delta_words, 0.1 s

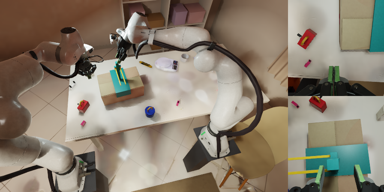R -185 744 861, -49 86 -15, -27 2 96, 50. L -358 749 699, -1 100 6, 95 -1 32, 0. Camera 1084, 0 81 59, 100 0 0

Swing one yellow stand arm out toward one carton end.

R right 13 up 4 away 13 tipnear 5 cw 5 tipleft 1 open 1 L right 34 down 4 away 23 tipaway 6 tipleft 3
